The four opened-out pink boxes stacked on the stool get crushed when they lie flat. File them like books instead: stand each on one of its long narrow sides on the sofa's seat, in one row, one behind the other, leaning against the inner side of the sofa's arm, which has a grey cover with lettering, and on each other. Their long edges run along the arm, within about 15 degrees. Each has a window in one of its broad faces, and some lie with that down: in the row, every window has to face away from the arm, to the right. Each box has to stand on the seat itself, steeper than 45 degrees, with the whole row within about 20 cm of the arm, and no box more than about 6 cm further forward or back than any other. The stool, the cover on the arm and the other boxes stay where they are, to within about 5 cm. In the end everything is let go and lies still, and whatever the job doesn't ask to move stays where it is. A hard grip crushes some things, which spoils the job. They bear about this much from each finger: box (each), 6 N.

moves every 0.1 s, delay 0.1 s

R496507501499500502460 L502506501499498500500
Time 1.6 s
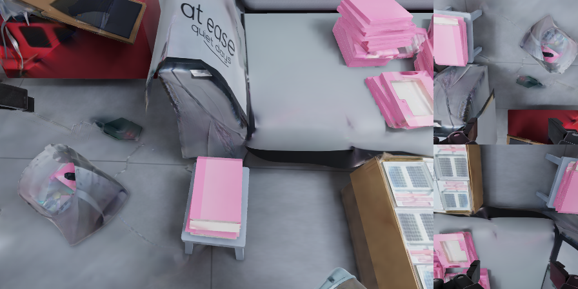C558 R596585317498588548400498500088 L415581319502587550400501501088

R492514502498500505460 L505511502498496500500
R482533504496500511460 L512527505494490500500
R473551507494500517490 L518541507491484500500
R461572510492500524467 L525558510488478499500
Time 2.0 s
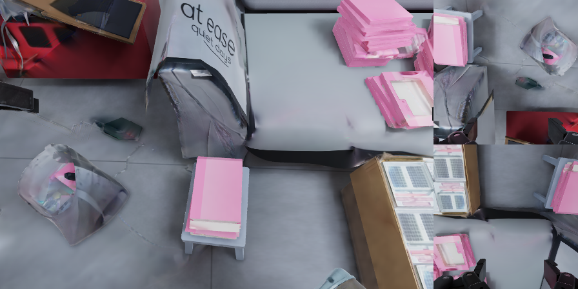C558 R594588318495588546400494500068 L416583319500587549400501498088

R453587512491500529483 L531570512485472498500
R446598513490499533495 L535579513484469497500
R443604514489499535494 L537584513483467496500
R441606513489498536500 L539587514483466495500
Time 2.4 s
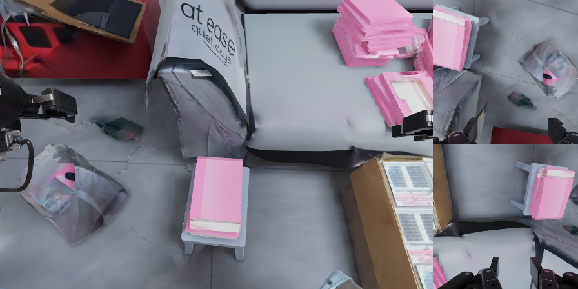C558 R584608321475588540404472501043 L423599322493592537403502477088

R440607513489497537500 L539588514483466494500
R439608513490496537500 L540588514484466493500
R439608513491495537500 L540588514484466492500
R439607513492494537500 L540588514485465490500
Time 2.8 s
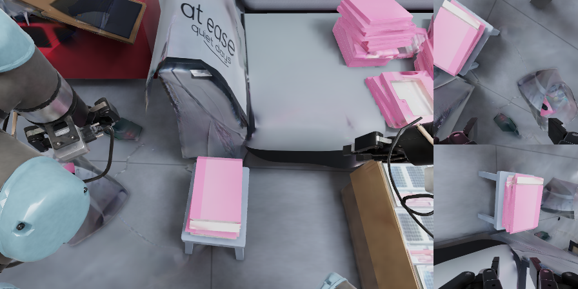C558 R572630324451581532415448502042 L431617326489597523412501453088

R439607512492493537500 L541588514485465489500
R439607512493493537500 L541589514486465488500
R439607512494492537500 L540589514487465487500
R440607512495492537500 L540589514488465486500
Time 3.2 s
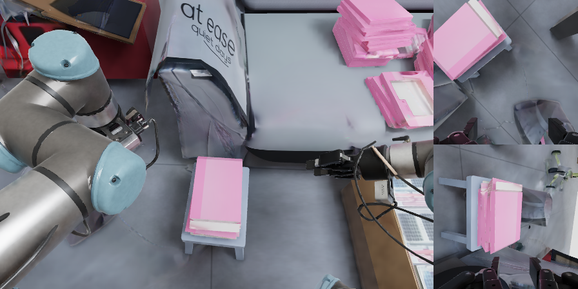C558 R558656328427564524435424502042 L441638329493599508429501430088

R440607512496491537500 L540588515489465485500
R441605512497491536500 L541588515491465484500
R442604512499492535500 L541588515492465484500
R445594510499493532500 L539585515493466484500
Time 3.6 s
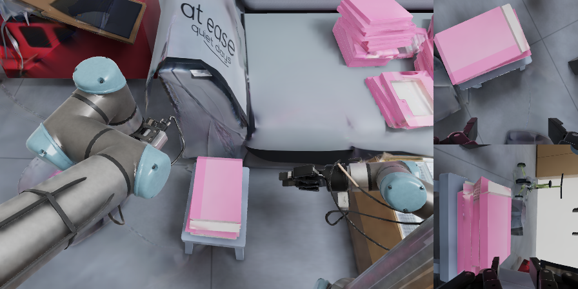C558 R542685331408535514464407502042 L452662334506600498456501410088

R449585508500494528500 L538581514494468484500
R458566506500496522500 L532569512496473486500
R466550504501498517500 L526558509497477488500
R477533502500499511500 L518540506498484492500
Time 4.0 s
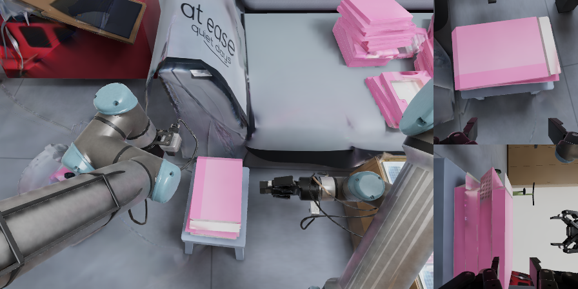C558 R531703333401514509486401501042 L460679337519598497478501402088

R485520501500500506500 L511525503499490495500
R492511500500500503500 L505514501499495497500
R496505500 L502507500499497499500
R498503500 L501504500
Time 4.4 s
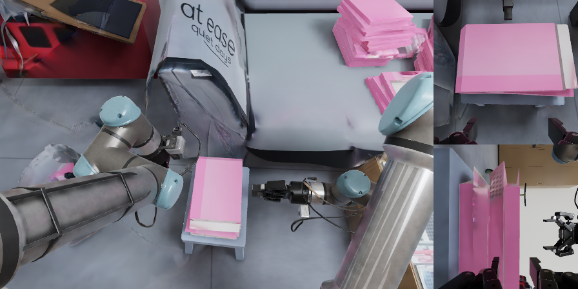C558 R526711334400505508495400501042 L465688339526597498491500400088

hold
hold
hold
hold
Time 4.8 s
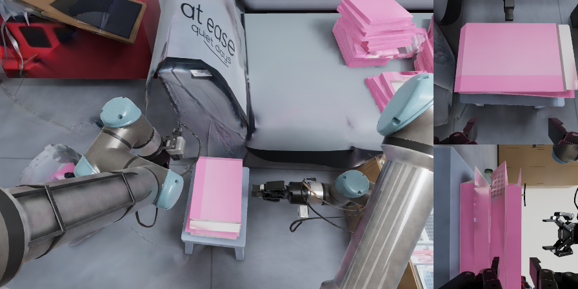C558 R525712334400505508495400500042 L465689339526597498492500400088

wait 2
R498499500 L501504500
R496499500 L502510500
R491498501 L505526499
R486498501500500501500 L508540499
R484497501 L511556497
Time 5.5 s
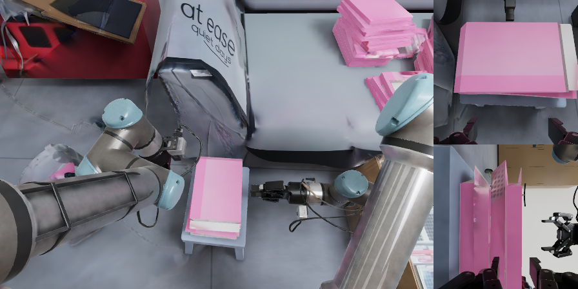C558 R524712334400505508495400501042 L465692339526597498492500400088

R483497502 L514567497
R487498502 L520564496
R491499501 L524558495
R495499501 L531542495
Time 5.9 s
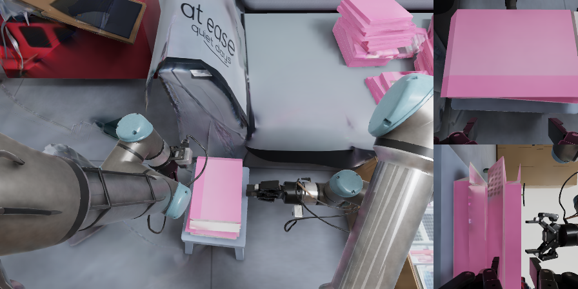C558 R521711334400504508496400501042 L469706339526597498492500400088

R497499501 L536528495
L540516495
L542508496
L539504496
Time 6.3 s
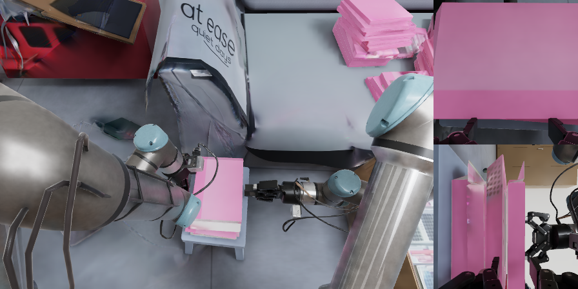C558 R520711334400504508496400501042 L477714338526597498492500400088

R500499500 L536502497
R501496500 L527501498
R501494500 L520500498
R500491500 L511497499
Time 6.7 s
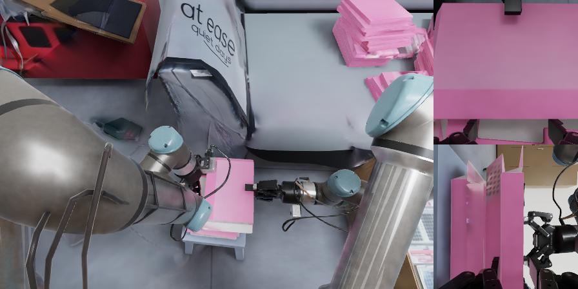C558 R520711335400504508496400500042 L486715337526597498492500400088

R500490499 L504495499
R500487499500499500486 L492486500
R500485499500499500486 L483477501
R505477499500499498486 L468467500
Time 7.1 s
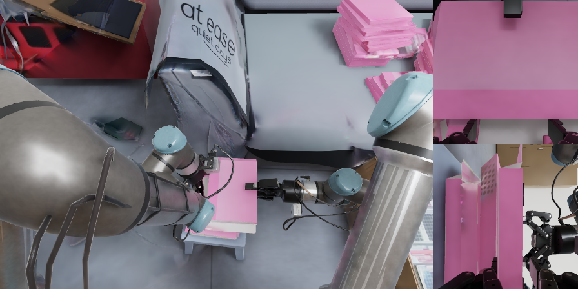C558 R520708335400504508496400500042 L487713337526597498492500400088

R510469498499500496490 L456459499
R523454496499500490500 L447457498
R535443495498500484500 L442457497
R548431493498500478500 L446462497
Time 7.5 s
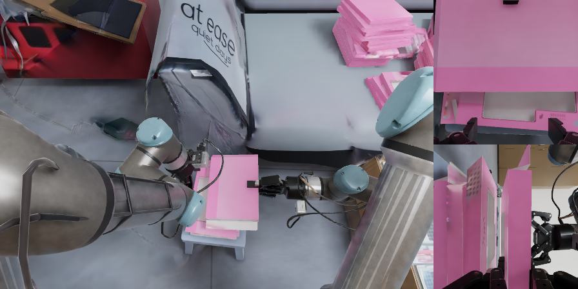C558 R522701334401507507493400500028 L478705337526597498492500400088

R558424492498500473500 L451468496
R565419490497501469500 L465478497
R570417490497501467500 L477486497
R570418493497501467500 L487492498
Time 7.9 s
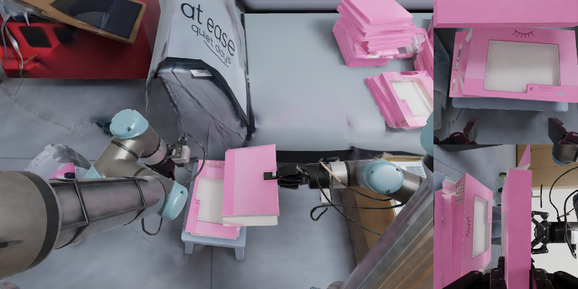C558 R533685333403524506476403501028 L467697337526597498492500400088

R570420496497501467500 L493496498
R563431512497500471500 L496498499
R556440529498500474500 L498499499
R545457554498499480500
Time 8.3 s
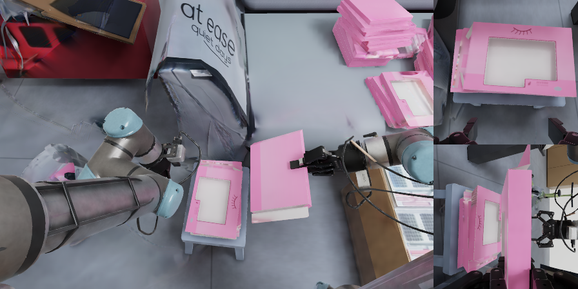C558 R549666333413550506450413503028 L464695336526597498492500400088

R535470575499499484500
R527481592499499488500
R522489603499498490500
R520494609499498492500
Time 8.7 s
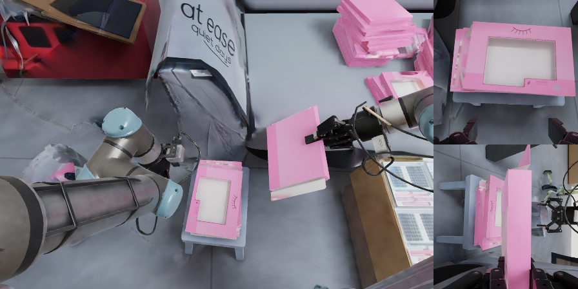C558 R560655349423564505436423504028 L464695336526597498492500400088

R518496612499498492500
R517497613499498493500
R517498614499498493500
R516499613499498493500
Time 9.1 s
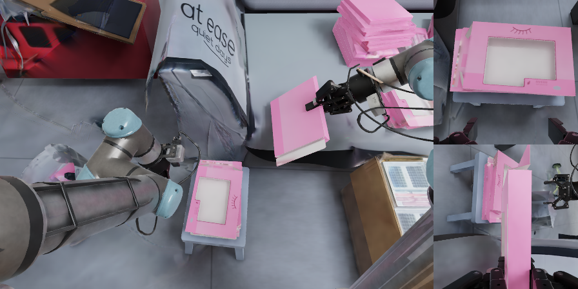C558 R565653376428569503431428503028 L464695336526597498492500400088

R516499612500498493500
R514500600500498493500
R513500589500498494500
R510501566499499496500
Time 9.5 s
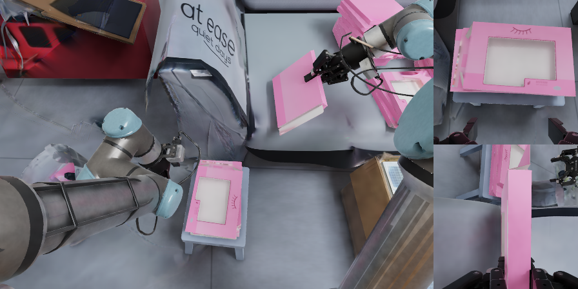C558 R568652400431573502427431502028 L464695336526597498492500400088

R507502547499499497500
R505502528
R503503516
R502503508
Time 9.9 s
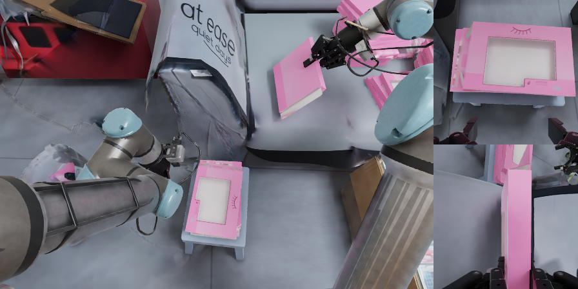C558 R570651416434575501425434501028 L464695336526597498492500400088

R501503503
R501503501
R501503500
R501503500
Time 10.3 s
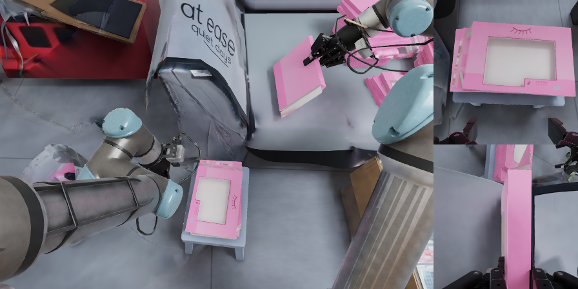C558 R571651418434575501425434501028 L464695336526597498492500400088

R500502500
hold
hold
hold
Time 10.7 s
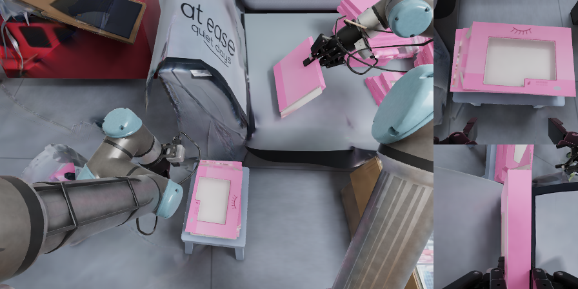C558 R571652418434576500424434502028 L464695336526597498492500400088

hold
R497500500
R493501500500500499500
R484503500500500497500
R476504500500500496500
R466505500500500494500
R459505501501500493500
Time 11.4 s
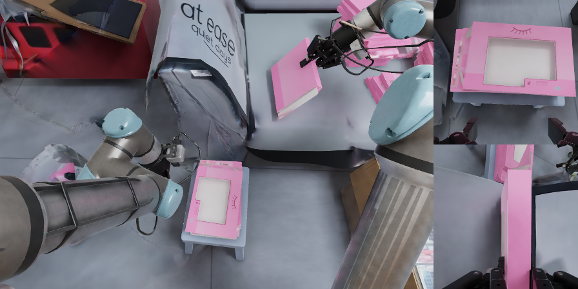C558 R567653418436577500423436502028 L464695336526597498492500400088

R454506501501500492500
R451507501501500491500
R451505501500500489500
R451504501500500486500
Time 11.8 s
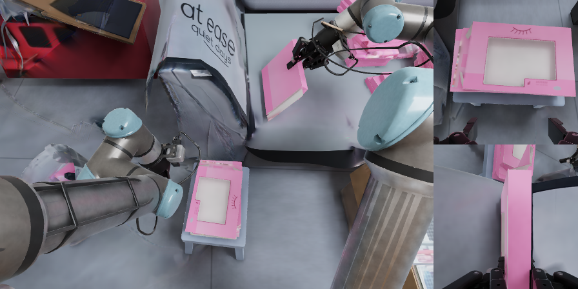C558 R557655418441581500419441502028 L464695336526597498492500400088

R454500501500500481500
R457497501500500477500
R460494501500500472500
R462491502500500469500
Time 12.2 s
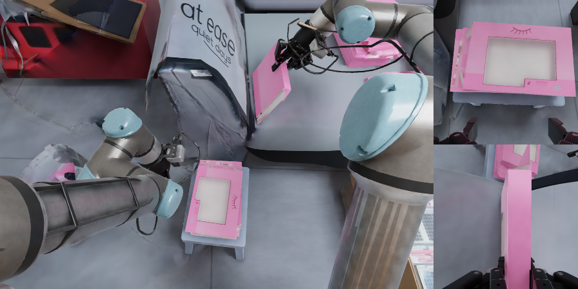C558 R546657418453588500412453502028 L464695336526597498492500400088

R464491502500500468500
R466492501500500467500
R470494501500500471508
R473494501500500475508
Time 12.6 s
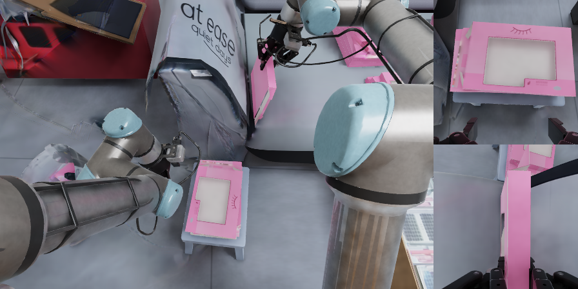C558 R538655418475597499403475502028 L464695336526597498492500400088

R475493501500500482508
R476493501500500488508
R473491501500500492500
R470490501500500494500
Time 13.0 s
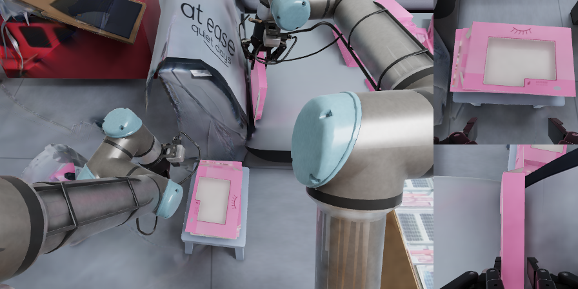C558 R530653418495600499400495502036 L464695336526597498492500400088

R469488501500500496500
R469486500500500496500
R473481500
R477477500
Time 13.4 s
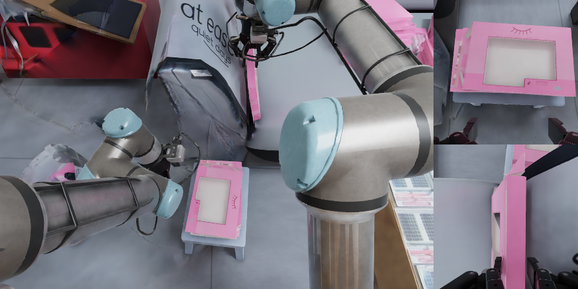C558 R523650418499600499400499502036 L464695336526597498492500400088

R487471500
R496465500
R508464500500500500506
R516465500500500500506
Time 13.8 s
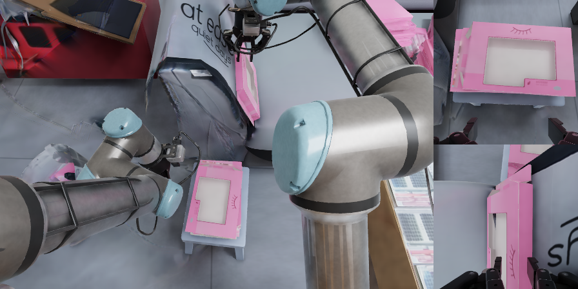C558 R519644418500600499400500502036 L464695336526597498492500400088

R520472500500500500506
R520478500501500500506
R515484500
R510490500
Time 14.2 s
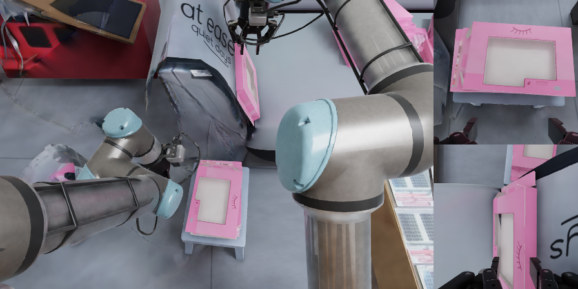C558 R523638419500600499400500502042 L464695336526597498492500400088

R506494499
R504496500
R502497500
R501498500
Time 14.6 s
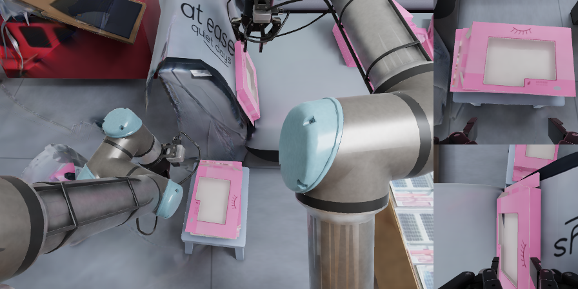C558 R525636418500600500400500502042 L464695336526597498492500400088

hold
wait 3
R505501495499500502500
R510501490499500504500
R525501477500501508500
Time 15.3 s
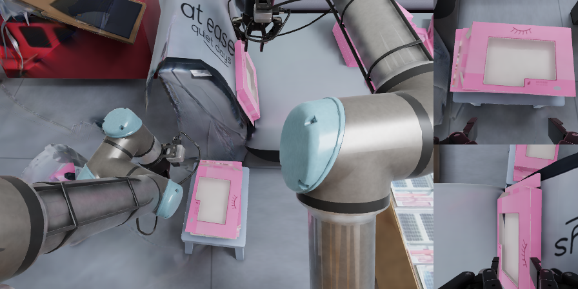C558 R526635418500600500400500502042 L464695336526597498492500400088

R538501465500502512500
R547505447501503517500
R552509432501504520500
R545518417501504523500
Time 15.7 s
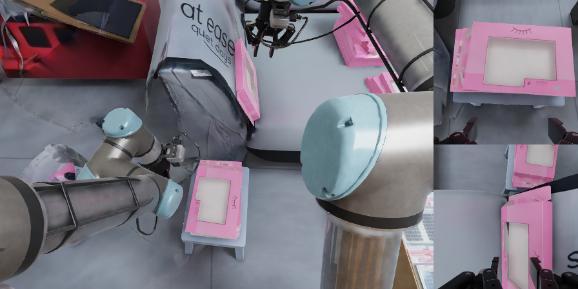C558 R534636411491600500400491503042 L464695336526597498492500400088

R536525405502504525500
R524533396502504526500
R514538390502504527500
R508541387503505527500
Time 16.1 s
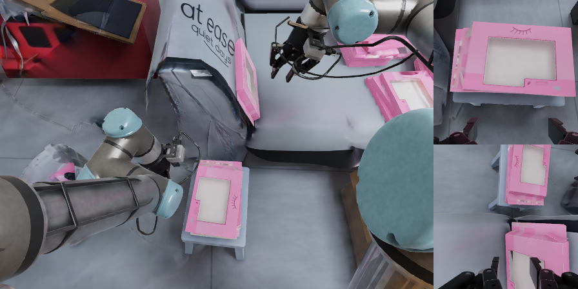C558 R543640393474597501404474506042 L464695336526597498492500400088

R504543385503505527500
R503544384503505527500
R502544384503505527500
R499547391504504527500
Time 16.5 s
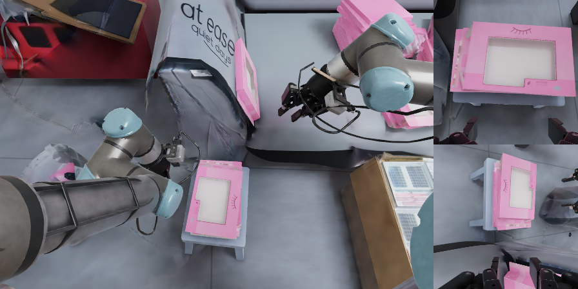C558 R546650366453588504412453509042 L464695336526597498492500400088

R496550398504504528500
R488558417505503530500
R481565433505503531500
R473574454505502533500
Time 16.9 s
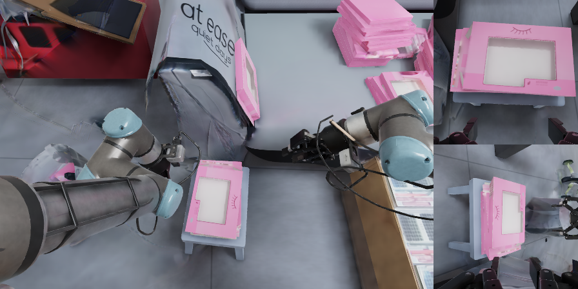C558 R546662340434575507426434510042 L464695336526597498492500400088

R467582469505502535500
R463587479505502536500
R461590485506502537500
R460591488506502536500
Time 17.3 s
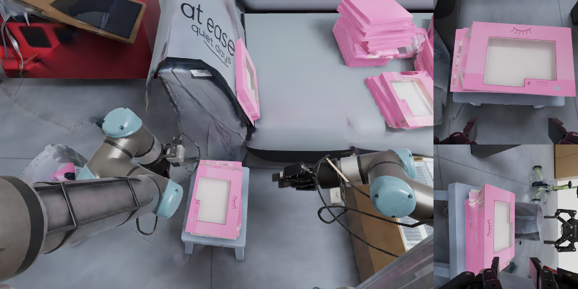C558 R539683329414550511450414507042 L464695336526597498492500400088

R460592490506501536500
R465584492505501533500
R468576492504501530500
R475559493503501522500
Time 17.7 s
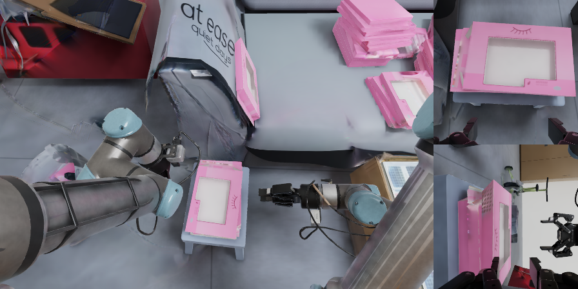C558 R529704326403522513478402503042 L464695336526597498492500400088

R482544495502501516500
R488528497501501510500
R493516498500501506500
R496508499500501503500
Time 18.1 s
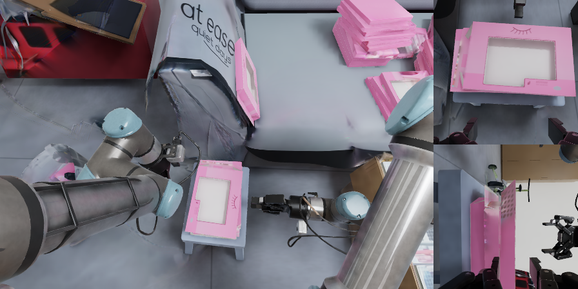C558 R525716325401507514493400501042 L464695336526597498492500400088

R498504499
R499502500
hold
hold
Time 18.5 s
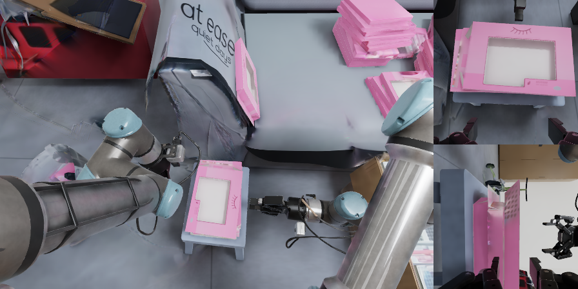C558 R524717325401505514495400501042 L464695336526597498492500400088

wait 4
R498500500 L501506499
R496500500 L502511498
R491500501 L504527496500502500500
R487500502 L506542494500503500500
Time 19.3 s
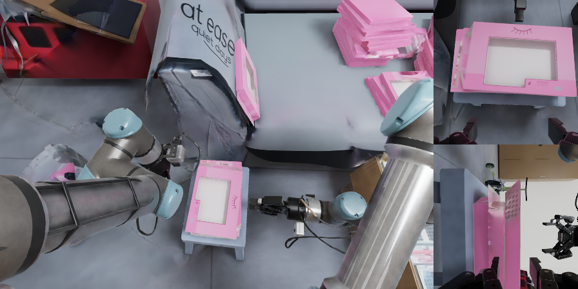C558 R523718325401505514495400501042 L464696336526597498492500400088

R485500502 L510557492500504500500
R484500502500500501500 L513568490500505500500
R487500501 L519565489500505500500
R491500501 L523560488500505500500
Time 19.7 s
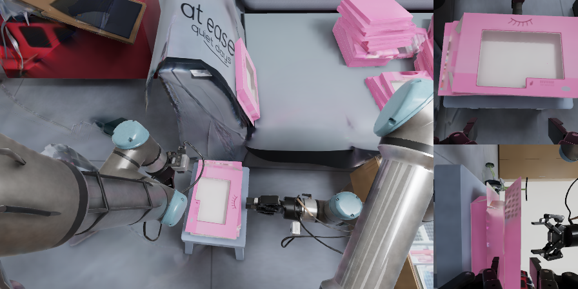C558 R520718325401504514496400501042 L466708335526597498489500401088

R495500501 L529544489500504500500
R497500500 L534530490
L539518491
L542510492
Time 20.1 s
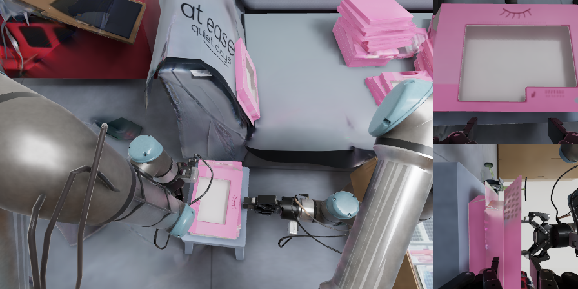C558 R518718326401504514496400501042 L473719332526597497486500401088

R500499500 L540505493
L537503494
R501497500 L529502495
R501495500 L522501497
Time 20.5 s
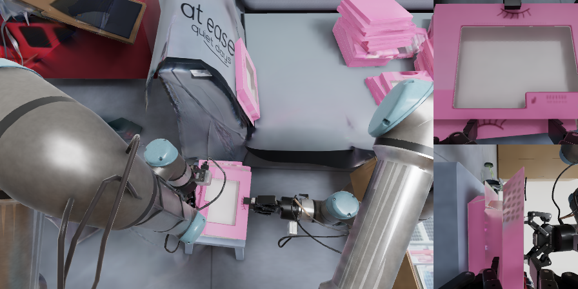C558 R518718326401504514496400501042 L481721331526597497486500401088

R501492500 L513499498
R501489500 L506497499
R501487500500500500486 L495489501
R500485500500500500486 L486480503
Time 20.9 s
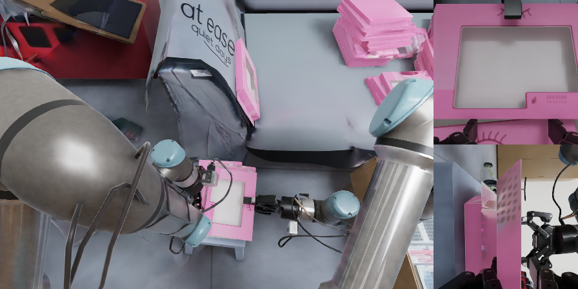C558 R518717325401504514496400501042 L486721330526597497485500401088

R504477501500500498486 L473469507
R507469501500500496490 L461462510
R517454501499500490500 L451458514
R527441502498500485500 L445457517
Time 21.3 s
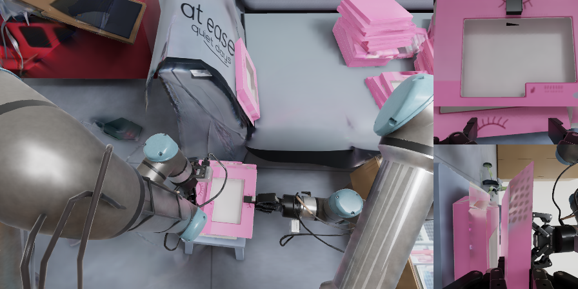C558 R519711326401505514495400501028 L481714332526597497485501401088

R539428502497500478500 L448462516
R548418502496500473500 L453468515
R555412502495500469500 L466476512
R559409502495500467500 L476484508
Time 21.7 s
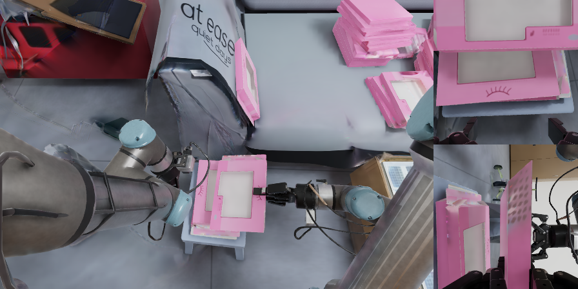C558 R525697326402517513483402502028 L470706335526597497485500401088

R561409502494503467500 L486490505
R563409503494505467500 L493494503
R565416508494515471500 L497497502
R568421514494524476500 L499498501
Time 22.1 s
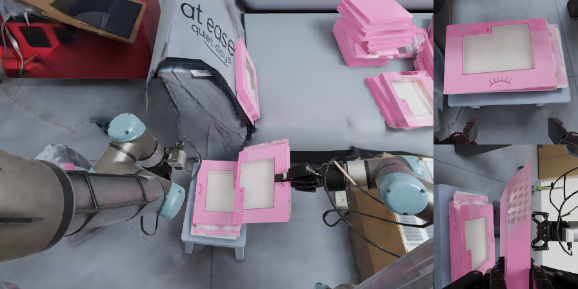C558 R539675327411543512457410506028 L464702337526597497485500401088

R570432522495539483500
R571442529495550488500
R563454538497559493500
R555464543498562496500
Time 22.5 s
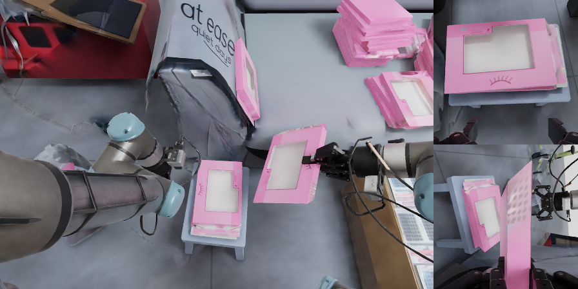C558 R556657332425560528444420522028 L464702337526597497485500401088

R539474536500551499500
R526482539500550500500
R516487533501541501500
R509491540501544500500
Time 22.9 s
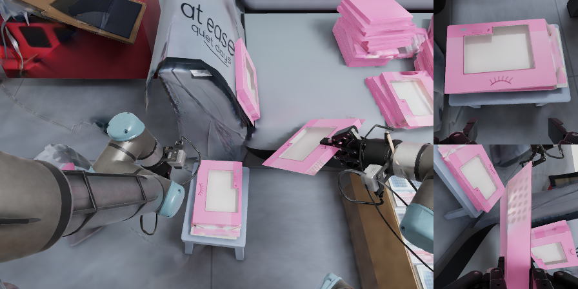C558 R568650342451564559459423549028 L464702337526597497485500401088

R504493533502536501500
R501494544502543501500
R499495553502550501500
R496496564501559500500
